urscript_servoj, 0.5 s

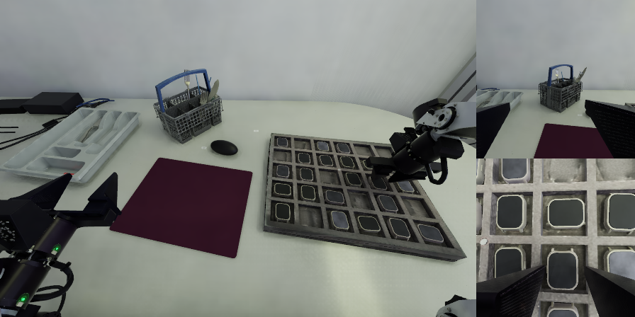R joints -19 106 66 -36 -3 -11, 357 -409 52, 21 -4 -98, -14 -99 1, 45. L joints 3 0 0 -1 1 -1, 241 296 202, 100 1 -4, 1 -100 2, 88. Camera 32 8 481, 69 1 -73, 1 -100 -1
servoj([-0.3301, 1.8523, 1.1504, -0.6230, -0.0528, -0.1892]) # right
rq_move(123) # right
servoj([0.0579, -0.0027, 0.0010, -0.0174, 0.0142, -0.0182]) # left
rq_move(0) # left

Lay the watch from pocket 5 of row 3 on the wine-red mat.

servoj([-0.3276, 1.8824, 1.1285, -0.5854, -0.0576, -0.1874]) # right
rq_move(174) # right
